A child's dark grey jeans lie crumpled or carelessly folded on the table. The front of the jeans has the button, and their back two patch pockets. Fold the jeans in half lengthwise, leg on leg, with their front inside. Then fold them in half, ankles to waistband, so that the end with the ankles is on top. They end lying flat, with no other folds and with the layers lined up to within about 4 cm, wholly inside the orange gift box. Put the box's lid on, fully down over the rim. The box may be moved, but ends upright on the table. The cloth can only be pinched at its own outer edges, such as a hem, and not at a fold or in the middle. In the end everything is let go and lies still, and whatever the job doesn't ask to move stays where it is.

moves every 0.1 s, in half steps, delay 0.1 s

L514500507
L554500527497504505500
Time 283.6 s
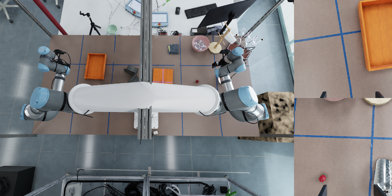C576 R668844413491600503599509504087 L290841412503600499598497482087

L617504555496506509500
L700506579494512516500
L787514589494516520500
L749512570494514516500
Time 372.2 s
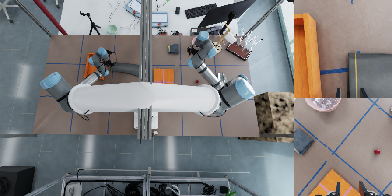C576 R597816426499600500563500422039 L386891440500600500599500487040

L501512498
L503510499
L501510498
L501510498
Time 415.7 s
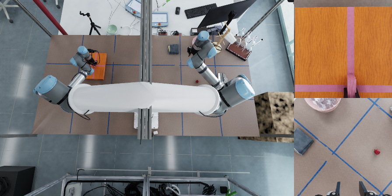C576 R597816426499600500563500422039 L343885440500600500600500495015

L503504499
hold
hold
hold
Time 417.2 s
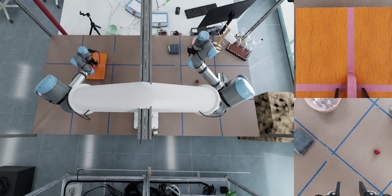C576 R597816426499600500563500422039 L343886440500600500600500496044

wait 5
L498466499
L499432497
L498398484
L498378474
L498366456
L498362441
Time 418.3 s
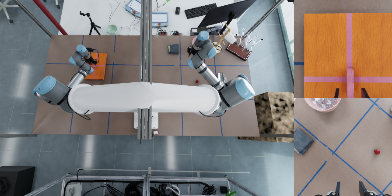C576 R597816426499600500563500422039 L343873438500600500600500495044

L498360431
L500360425
L499358422
L497358421
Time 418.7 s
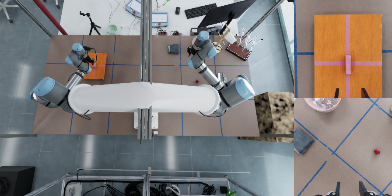C576 R597816426499600500563500422039 L343859431500600500600500495044

L498392438
L497426457
L499458476
L499480487
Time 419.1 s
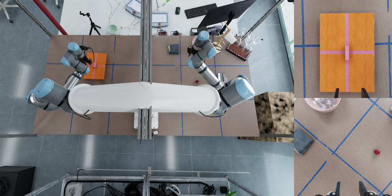C576 R597816426499600500563500422039 L343845423500600501600500495044

L499490494
L499496497
hold
hold
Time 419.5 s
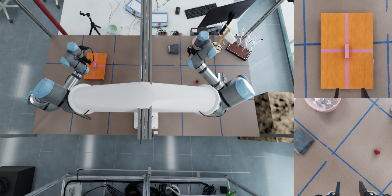C576 R597816426499600500563500422039 L343843422500600500600500496044

L501504503
L501504503
L501504503
hold
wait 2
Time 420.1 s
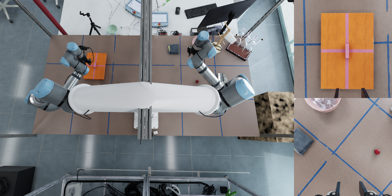C576 R597816426499600500563500422039 L343843422500600501600500496044

hold
hold
hold
hold
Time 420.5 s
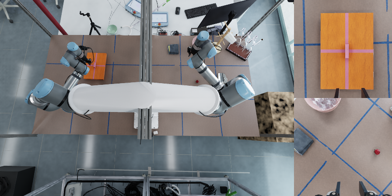C576 R597816426499600500563500422039 L343843422500600500600500496044

hold
hold
hold
hold
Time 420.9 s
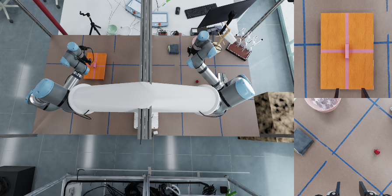C576 R597816426499600500563500422039 L343843422500600500600500496044

hold
hold
hold
hold
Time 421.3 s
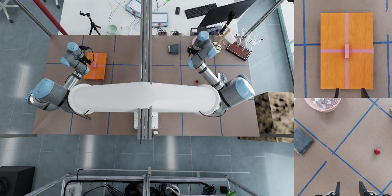C576 R597816426499600500563500422039 L343843422500600500600500496044

done
